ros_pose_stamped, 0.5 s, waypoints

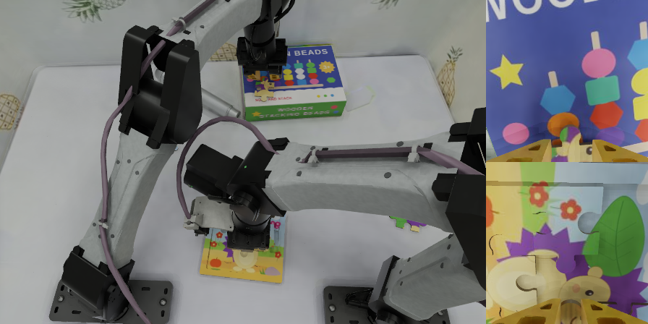R 121 5 39, 5 9 -100, 100 -5 4, 10. L 473 -26 77, 19 -11 -98, -8 -99 9, 23. Camera -77 -8 635, 50 3 -87, 4 -100 -2
right_pose: {position: {x: 0.1208, y: 0.0049, z: 0.0391}, orientation: {x: -0.723, y: -0.689, z: -0.046, w: 0.015}}
right_gripper: {position: 0.0102}
left_pose: {position: {x: 0.4728, y: -0.0261, z: 0.0767}, orientation: {x: 0.993, y: -0.036, z: 0.097, w: 0.051}}
left_gripper: {position: 0.0228}

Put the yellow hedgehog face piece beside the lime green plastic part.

right_pose: {position: {x: 0.1395, y: -0.0186, z: 0.0999}, orientation: {x: -0.714, y: -0.697, z: -0.057, w: 0.010}}
right_gripper: {position: 0.0039}
left_pose: {position: {x: 0.4744, y: -0.0262, z: 0.0868}, orientation: {x: 0.992, y: -0.035, z: 0.108, w: 0.056}}
left_gripper: {position: 0.0244}
